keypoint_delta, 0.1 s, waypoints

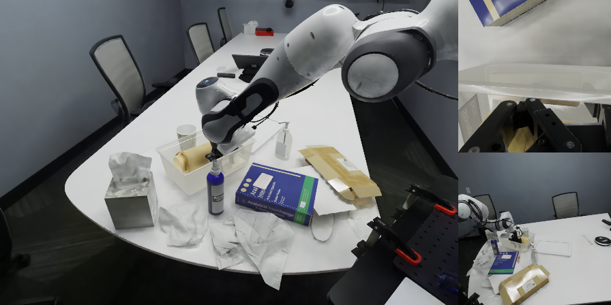R 2 587 753, 18 98 12, -74 21 -64, 51. Camera 614, 1 57 82, 100 -2 0

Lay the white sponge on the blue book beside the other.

R498510502490502503497499508
